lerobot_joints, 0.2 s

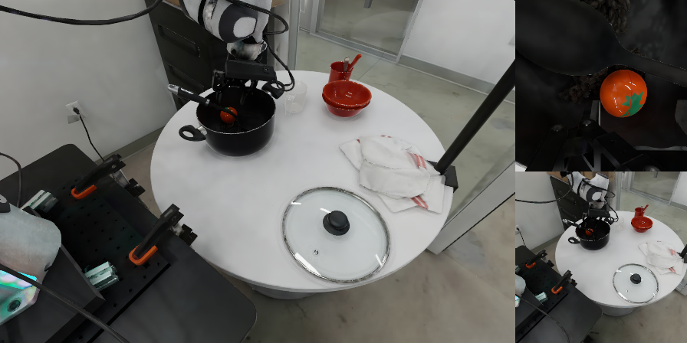R joints 3 59 7 -89 14 138 -56, 618 149 86, -19 24 -95, -77 57 29, 72. Camera 127 -382 563, 49 43 -76, 63 -78 -4
{"j1.pos": 3.1, "j2.pos": 58.8, "j3.pos": 6.9, "j4.pos": -89.0, "j5.pos": 13.7, "j6.pos": 137.7, "j7.pos": -55.8, "grip.pos": 83}

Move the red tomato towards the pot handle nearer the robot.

{"j1.pos": 4.4, "j2.pos": 63.8, "j3.pos": 6.8, "j4.pos": -86.2, "j5.pos": 13.6, "j6.pos": 141.4, "j7.pos": -55.3, "grip.pos": 83}
